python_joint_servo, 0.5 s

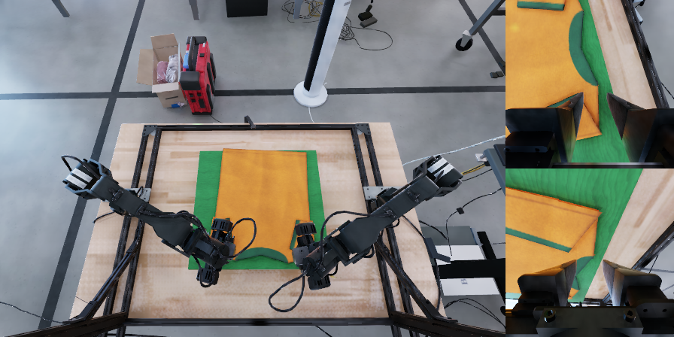R joints 34 95 68 -39 11 22, -186 -125 121, -6 44 -90, -99 -17 -2, 36. L joints -29 98 71 -37 -6 -14, -176 95 120, -11 -43 -90, -97 23 1, 35. Camera -259 9 931, 42 1 -91, 0 -100 -1
right.servo_j([0.588, 1.653, 1.181, -0.683, 0.191, 0.376])
right.gripper.move(0.036)
left.servo_j([-0.499, 1.715, 1.234, -0.644, -0.108, -0.238])
left.gripper.move(0.035)

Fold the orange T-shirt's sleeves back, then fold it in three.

right.servo_j([0.590, 1.661, 1.142, -0.636, 0.190, 0.376])
left.servo_j([-0.506, 1.733, 1.207, -0.601, -0.114, -0.252])
left.gripper.move(0.037)
